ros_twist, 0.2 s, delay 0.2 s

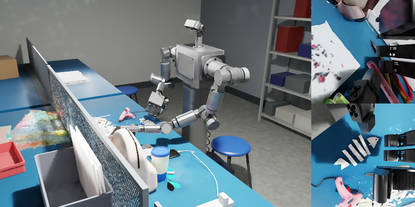R 265 -99 74, 6 -23 -97, -88 -47 6, 32, tips -60 -70 134, -66 -108 131, -42 -126 131, -5 -90 65. L 573 171 35, 17 10 -98, 97 13 18, 7, tips -57 99 109, -57 114 113, -29 128 117, -11 105 33. Camera 904 1675 855, -32 -88 -34, -94 34 0

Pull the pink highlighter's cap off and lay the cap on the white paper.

right_twist: {linear: {x: 0.000, y: 0.000, z: 0.000}, angular: {x: 0.00, y: 0.00, z: 0.00}}
right_gripper: {position: 0.034}
right_thumb: {thumb_x: 0.000, thumb_y: 0.000, thumb_z: 0.000}
right_index: {index_x: 0.000, index_y: 0.000, index_z: 0.000}
right_middle: {middle_x: 0.000, middle_y: 0.000, middle_z: 0.000}
right_ring: {ring_x: 0.000, ring_y: 0.000, ring_z: 0.000}
left_twist: {linear: {x: -0.012, y: 0.003, z: 0.059}, angular: {x: 0.00, y: 0.00, z: 0.00}}
left_gripper: {position: 0.007}
left_thumb: {thumb_x: 0.000, thumb_y: 0.000, thumb_z: 0.000}
left_index: {index_x: 0.000, index_y: 0.000, index_z: 0.000}
left_middle: {middle_x: 0.000, middle_y: 0.000, middle_z: 0.000}
left_ring: {ring_x: 0.000, ring_y: 0.000, ring_z: 0.000}
